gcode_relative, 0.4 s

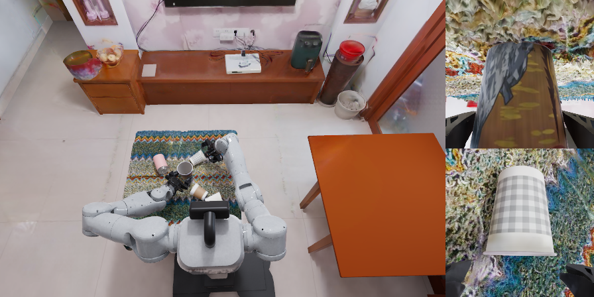R 564 54 72, 21 51 -83, 71 51 49, 79. L 439 175 58, 76 -44 -47, 49 87 -1, 69. Camera -163 -47 1362, 51 0 -86, -1 -100 -1

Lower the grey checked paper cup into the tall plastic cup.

T1 G91 G1 X8.9 Y18.0 Z-28.6 A0.1 B-0.2 C-0.1 S78.8
T2 G91 G1 X-0.2 Y0.1 Z-0.3 A0.0 B0.0 C0.0 S66.8
